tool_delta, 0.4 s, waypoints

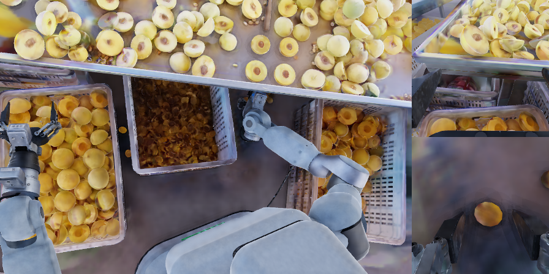R 405 1433 412, 13 85 51, 97 0 -24, 52. L -297 921 237, -7 28 96, 100 0 7, 101. Camera 1455, 15 97 17, 99 -16 0

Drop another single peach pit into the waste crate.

R499500510500500500501
